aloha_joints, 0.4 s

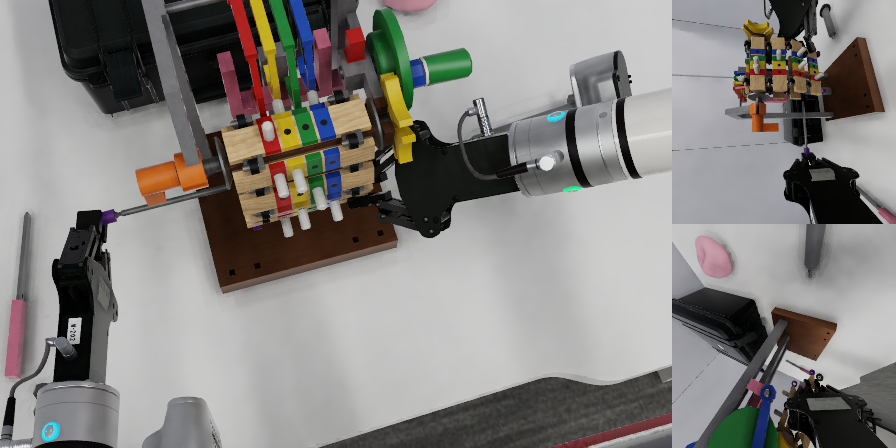R joints 23 111 -104 -50 101 56 49, 368 -26 137, 25 82 -51, -90 0 -44, 10. L joints 2 -110 144 57 125 -49 291, 391 190 148, 96 -20 -17, -17 0 -99, 9. Camera 110 69 822, 32 -9 -94, -27 -96 0
[0.035, -1.919, 2.515, 0.994, 2.175, -0.848, 5.072, 0.15, 0.399, 1.930, -1.811, -0.876, 1.758, 0.971, 0.852, 0.17]

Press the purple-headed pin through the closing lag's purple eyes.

[0.036, -1.920, 2.513, 1.000, 2.174, -0.843, 5.074, 0.00, 0.290, 1.997, -1.757, -0.913, 1.782, 0.923, 0.549, 0.00]
